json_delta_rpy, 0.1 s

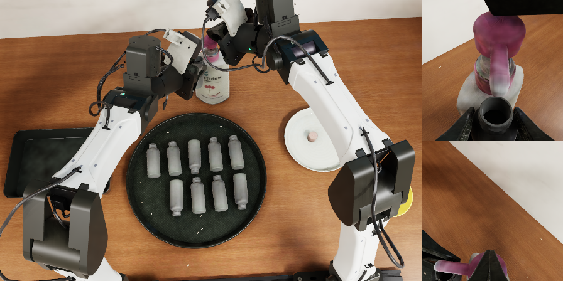R 519 4 274, 54 68 -49, 79 -62 1, 0. L 485 39 210, 63 -60 -49, -67 -74 6, 31. Camera 24 20 891, 37 0 -93, -5 -100 -2

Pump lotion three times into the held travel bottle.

{"right": {"position": {"x": 0.1, "y": -0.9, "z": -6.4}, "rotation": {"roll": -0.3, "pitch": 0.6, "yaw": -0.1}}, "left": {"grip": 0.00}}
